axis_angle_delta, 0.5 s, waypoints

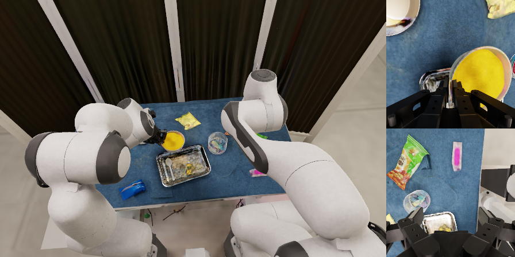R 329 -243 315, 0 -1 -100, -100 -2 0, 85. L 460 123 118, 2 -31 -95, 11 -94 31, 5. Camera -155 -12 1101, 57 -2 -82, -8 -100 -3

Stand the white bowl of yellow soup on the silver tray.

right position: 0.0 0.0 0.0
left position: -6.9 -9.1 0.2; rotation: -0.14 -0.38 0.91 1.4; gripper: 0.0
